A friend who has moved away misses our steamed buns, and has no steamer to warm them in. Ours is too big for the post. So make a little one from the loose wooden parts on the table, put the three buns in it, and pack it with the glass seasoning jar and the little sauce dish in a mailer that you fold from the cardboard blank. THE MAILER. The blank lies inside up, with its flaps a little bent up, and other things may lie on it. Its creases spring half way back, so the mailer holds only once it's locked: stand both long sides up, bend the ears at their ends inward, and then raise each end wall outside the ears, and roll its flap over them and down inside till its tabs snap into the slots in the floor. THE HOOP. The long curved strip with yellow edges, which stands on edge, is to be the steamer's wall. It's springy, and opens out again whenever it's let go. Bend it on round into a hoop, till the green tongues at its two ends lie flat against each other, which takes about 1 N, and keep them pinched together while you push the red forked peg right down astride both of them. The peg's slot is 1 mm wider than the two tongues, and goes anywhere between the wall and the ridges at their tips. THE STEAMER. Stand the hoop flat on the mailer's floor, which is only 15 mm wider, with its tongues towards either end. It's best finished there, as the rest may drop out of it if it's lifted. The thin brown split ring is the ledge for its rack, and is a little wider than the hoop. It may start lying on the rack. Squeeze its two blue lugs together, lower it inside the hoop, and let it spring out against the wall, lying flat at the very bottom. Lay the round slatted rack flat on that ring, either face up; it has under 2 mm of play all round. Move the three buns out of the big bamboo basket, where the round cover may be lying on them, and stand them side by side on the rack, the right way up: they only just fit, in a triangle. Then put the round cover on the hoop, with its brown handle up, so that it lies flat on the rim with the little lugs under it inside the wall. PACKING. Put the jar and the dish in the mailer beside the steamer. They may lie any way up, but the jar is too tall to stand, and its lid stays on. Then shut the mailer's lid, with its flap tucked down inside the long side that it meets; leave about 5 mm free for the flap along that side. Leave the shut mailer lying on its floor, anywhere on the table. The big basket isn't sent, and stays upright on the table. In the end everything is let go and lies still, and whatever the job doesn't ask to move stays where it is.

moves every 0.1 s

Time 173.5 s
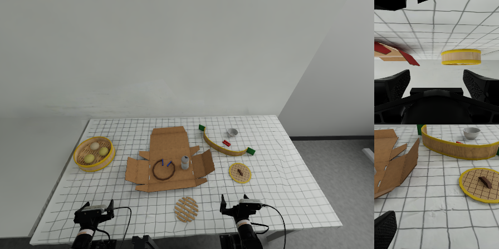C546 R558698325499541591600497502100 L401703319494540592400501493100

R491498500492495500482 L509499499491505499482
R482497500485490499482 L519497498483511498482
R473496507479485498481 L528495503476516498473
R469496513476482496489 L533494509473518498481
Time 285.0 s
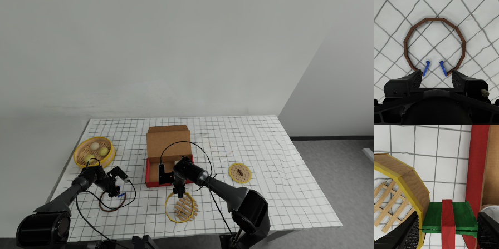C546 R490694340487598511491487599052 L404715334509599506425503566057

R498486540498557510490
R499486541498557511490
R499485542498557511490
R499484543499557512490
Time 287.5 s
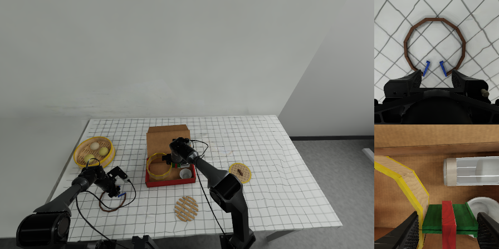C546 R488697366492598519599506512052 L404715334509599506425503566057

hold
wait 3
R499505504500499500490
R498510508499497499490
R498519507497497498490
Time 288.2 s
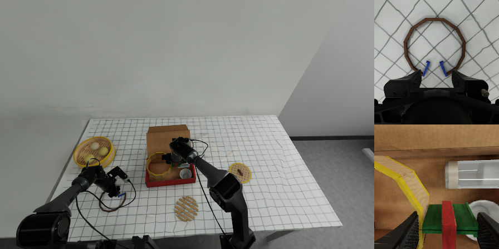C546 R488698368492598520599506513052 L404715334509599506425503566057

R499528505495498496490
R500533502493499495490 L501514499
R499533501493499495490 L503528498
R500530500494499496490 L504533499
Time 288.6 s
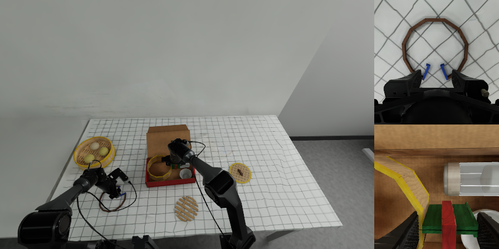C546 R487706369496599515599502514052 L405720334509599507425502566057

R500527500495500497490 L504532500
R500524500495500498490 L503520502
R499523501496500498490 L502510502
R500517500497500498490 L505504504499500499493
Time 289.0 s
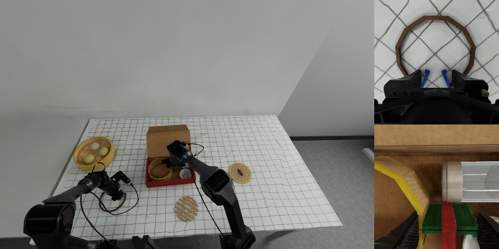C546 R487713369499599511599500514052 L405725334509599507425502566055

R500511499 L508503506499501499493
R500505499 L508502506499501499471
R500502499 L505500505500500499474
R500502499498500500514 L503500504500499499462
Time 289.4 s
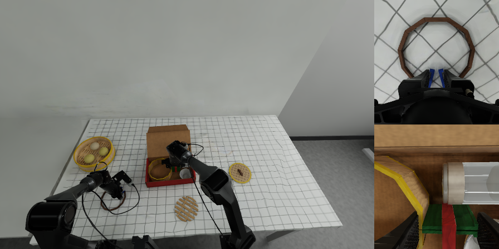C546 R487713369499599511599500514053 L406726335509599506426502567020

R501503498498500500511 L502500503500499499473
R501504498498500499507 L502500503500499499488
R502505497 L502500503500499499492
R502505497 L502500503500499499492
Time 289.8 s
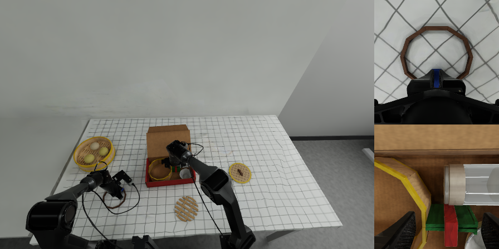C546 R487713370498599512599500514062 L407726335509599506426503567009

R502505496 L501500502500499500492
R502505497
R502505497
R501498498
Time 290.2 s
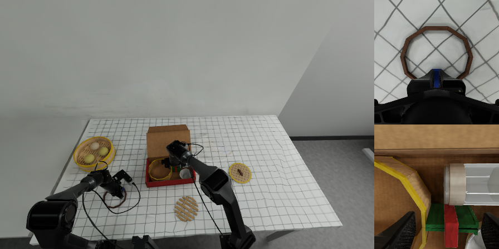C546 R487713369498599511599500514062 L407726336510599507425503566009

R501490498
R501476499503498503500 L506482506503503500492
R501464499507497506500 L513463512506506500492
R506460480509490507500 L528453526509513499492
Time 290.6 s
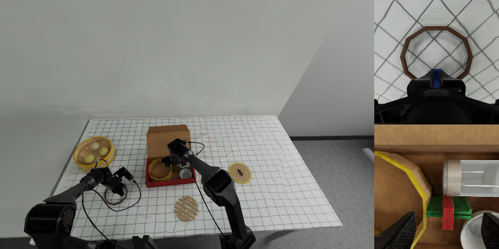C546 R488706368496599513599502516062 L410720340510599511428500569009

R511462462509483505500 L540453535510518499492
R515482444506475502482 L547457541510520499492
R515500434503470500482 L549460542509520499492
R515513430503467499473 L549463542508519500492
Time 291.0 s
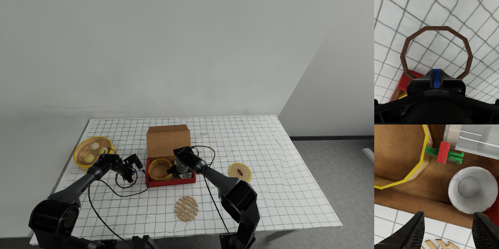C546 R496701351490598515591502541040 L425706356516597521443492582009

R515516429504465499481 L549463543508519500492
R515516430505464501479 L551465541508518500492
R516516431506463502487 L552466540508518500492
R512525441503466500494 L559484521503520502492
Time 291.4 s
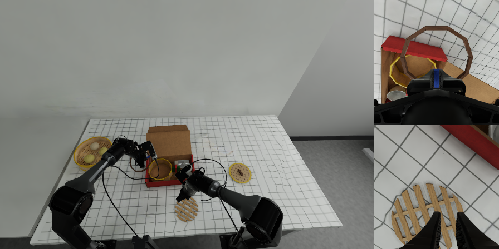C546 R504707328486598513568500574015 L443695373522594526460484590009

R508534451500469497500 L564500504498522504492
R501536472498479495500 L559520484493522506492
R497535488498487495500 L551531474490520507492
R495524497499494497500 L532534478491514507492
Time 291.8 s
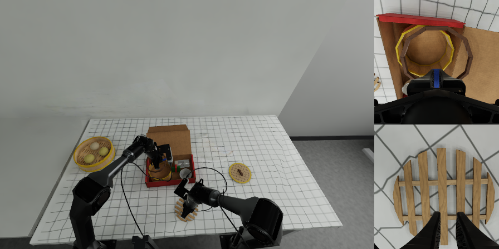C546 R506718320489599507550499587015 L463701371522597514483490598009

R496513499500496499500 L519533485493510506492
R497505499 L507519493496505504492
R498503498 L500507498499503502492
R499502498 L498499500
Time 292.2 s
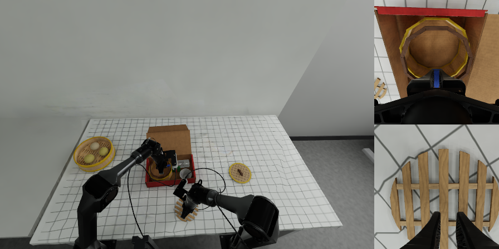C546 R505719320489599507548499588015 L466708368519598508488495599009

R499502498 L498497500
R499502499 L498497500
L498497500
L498497500
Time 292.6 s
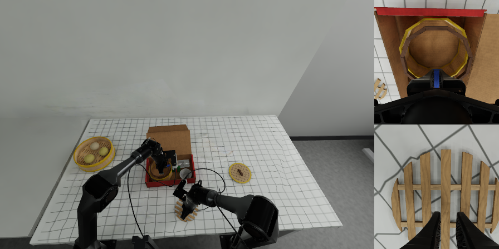C546 R505720319489599507547499588015 L466708368519598508489494599009

L498497500
L499497500
L499498500
hold
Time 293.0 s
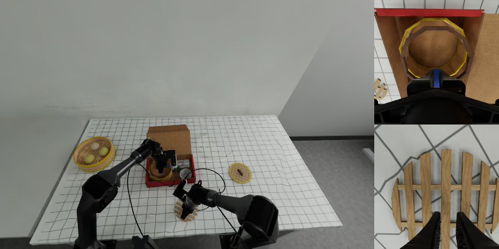C546 R505720319489599507547499588015 L466708368519598508489494599009

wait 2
R498508500 L500508501500500501492
R497515499 L500515502
R497518500 L500522501
R497516501 L501526502
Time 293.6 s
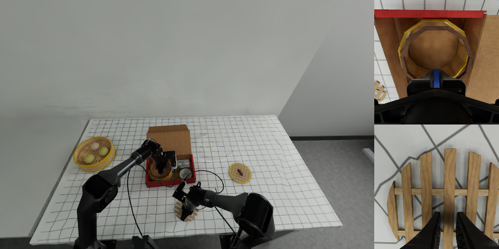C546 R504725319489599507546499589015 L465710368518598508490493599009

R498509501 L501530502498500502492
R498504501 L501531502496500503492
R500503500 L501532501494500505492
R501502500 L501531502493500505492
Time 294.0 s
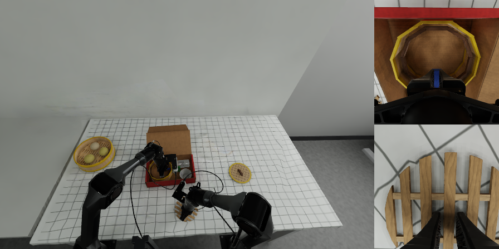C546 R504725319489599507546499589015 L465719369514599504490497599009

R501502500 L501529501494500504492
R501502500 L501528500494500504492
R501502500 L501520500496500503492
R501502500 L501511500
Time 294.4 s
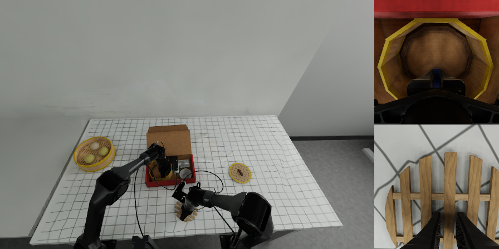C546 R504725319489599507546499589015 L465726369511599499491502600009

R501502500 L501505500
R501502500 L501503500
R501502500 L501503500500500500528
R501502500 L501504500500500500528
